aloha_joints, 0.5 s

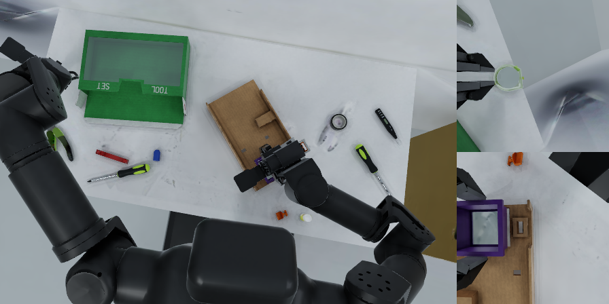R joints -28 -37 67 -124 57 33 95, 284 -76 80, 1 2 -100, 77 64 2, 80. L joints 68 142 -8 -77 -158 -8 15, 437 631 85, 19 46 -86, 92 -39 0, 14. Camera 153 29 1191, 13 3 -99, 17 -98 0
[1.184, 2.470, -0.137, -1.346, -2.761, -0.144, 0.269, 0.13, -0.493, -0.640, 1.177, -2.156, 0.990, 0.572, 1.665, 0.75]

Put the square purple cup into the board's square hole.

[1.184, 2.470, -0.137, -1.346, -2.761, -0.144, 0.269, 0.14, -0.549, -0.649, 1.257, -2.131, 0.948, 0.607, 1.615, 0.37]
